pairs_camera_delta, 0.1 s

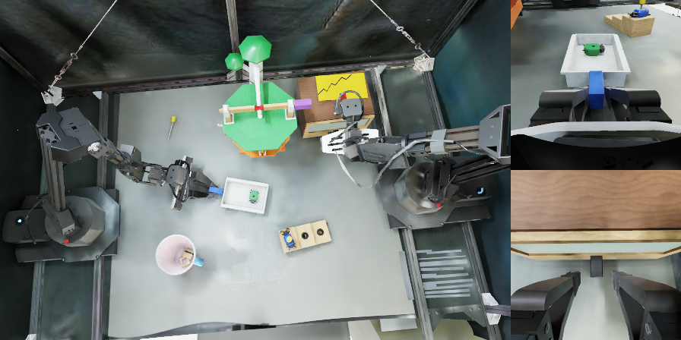R 243 -94 1034, -5 -25 97, 99 -12 2, 35. L -120 60 1031, 94 26 24, -19 94 -28, 16. Camera 1019, -1 -28 -96

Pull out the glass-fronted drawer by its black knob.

R: position x=+1 y=-2 z=+7 rotation rx=+0.1 ry=+0.3 rz=+0.0 grip=+1 | L: position x=+0 y=+0 z=+0 rotation rx=-0.1 ry=-0.1 rz=+0.0 grip=-16
